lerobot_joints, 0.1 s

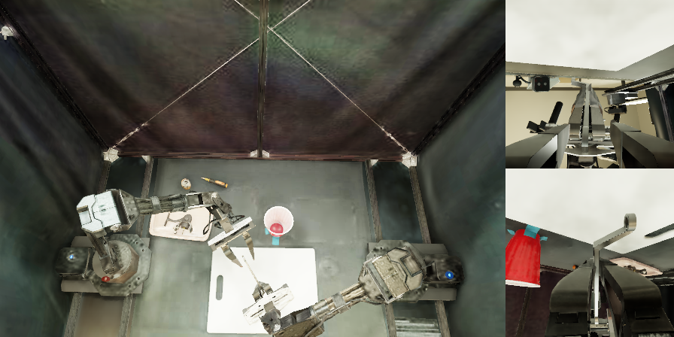R joints 26 26 0 -42 73 -81, -74 -8 105, 60 23 -77, -51 85 -13, 5. L joints 26 12 26 -70 65 -52, -2 38 147, -71 -50 -50, 52 -85 11, 37. Camera -219 12 1239, 44 1 -90, 2 -100 0
{"right_j1.pos": 25.9, "right_j2.pos": 25.7, "right_j3.pos": -0.4, "right_j4.pos": -42.2, "right_j5.pos": 73.1, "right_j6.pos": -81.0, "right_grip.pos": 8, "left_j1.pos": 25.8, "left_j2.pos": 11.8, "left_j3.pos": 25.7, "left_j4.pos": -70.4, "left_j5.pos": 65.2, "left_j6.pos": -52.1, "left_grip.pos": 62}

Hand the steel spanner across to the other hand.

{"right_j1.pos": 25.9, "right_j2.pos": 25.7, "right_j3.pos": -0.4, "right_j4.pos": -42.2, "right_j5.pos": 73.1, "right_j6.pos": -81.0, "right_grip.pos": 0, "left_j1.pos": 25.7, "left_j2.pos": 12.1, "left_j3.pos": 26.0, "left_j4.pos": -70.7, "left_j5.pos": 65.1, "left_j6.pos": -51.8, "left_grip.pos": 64}
